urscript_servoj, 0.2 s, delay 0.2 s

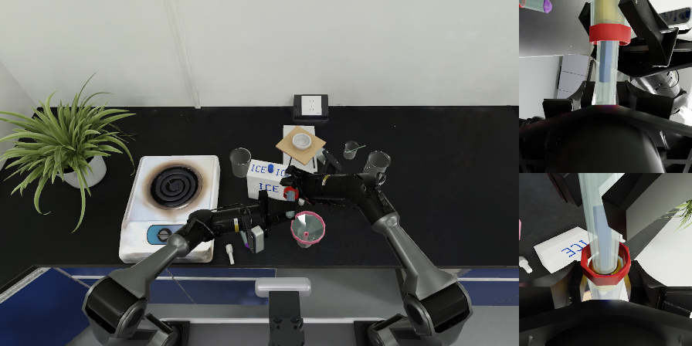R joints 24 85 -82 30 52 36, 332 -56 287, 43 60 -67, 20 66 72, 38. L joints -31 86 -53 70 -52 21, 253 -48 299, 19 -98 -5, 22 -1 98, 22. Camera -117 17 998, 57 1 -82, 0 -100 -2
servoj([0.4103, 1.4910, -1.4256, 0.5265, 0.9128, 0.6276]) # right
rq_move(143) # right
servoj([-0.5489, 1.4976, -0.9263, 1.2193, -0.9008, 0.3647]) # left
rq_move(189) # left

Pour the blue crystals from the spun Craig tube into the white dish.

servoj([0.4675, 1.3495, -1.2383, 0.4726, 0.6200, 0.5730]) # right
rq_move(255) # right
servoj([-0.5689, 1.4940, -0.9213, 1.2106, -0.9210, 0.6088]) # left
rq_move(255) # left
